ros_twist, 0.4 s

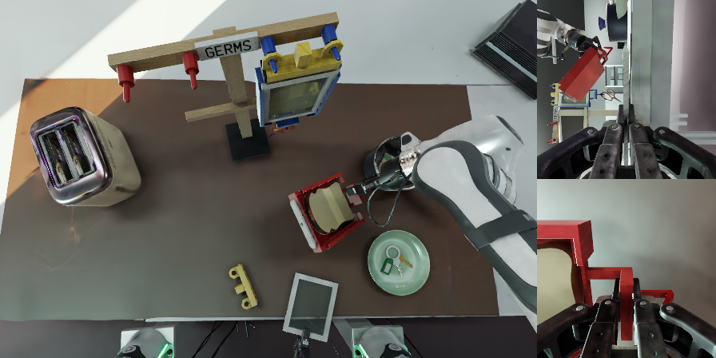R 535 -256 109, -23 50 -84, 35 -76 -55, 12. L 106 -129 5, 97 -24 0, 0 0 -100, 6. Camera 470 4 763, 15 -2 -99, 0 -100 2

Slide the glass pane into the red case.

right_twist: {linear: {x: 0.000, y: 0.000, z: 0.000}, angular: {x: 0.00, y: 0.00, z: 0.00}}
right_gripper: {position: 0.000}
left_twist: {linear: {x: 0.000, y: -0.001, z: 0.205}, angular: {x: 0.00, y: 0.00, z: 0.00}}
left_gripper: {position: 0.000}
